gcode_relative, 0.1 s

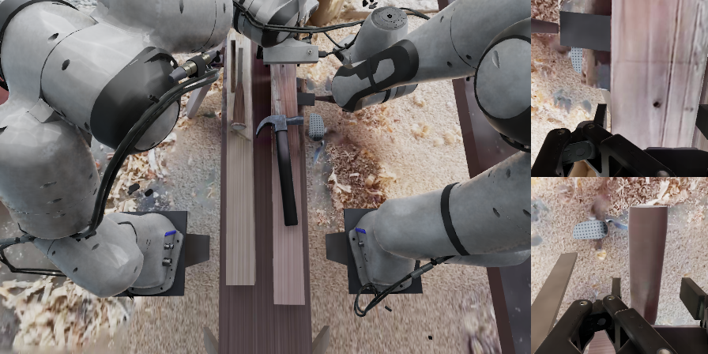R 410 -258 27, -2 -1 -100, -99 12 2, 62. L 498 -59 84, -2 1 -100, 0 100 1, 89. Camera -11 -13 888, 21 1 -98, -1 -100 -1

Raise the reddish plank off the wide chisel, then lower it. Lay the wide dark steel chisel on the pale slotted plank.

T1 G91 G1 X0.0 Y0.0 Z0.0 A0.0 B0.0 C0.0 S62.8
T2 G91 G1 X0.0 Y-0.1 Z-0.8
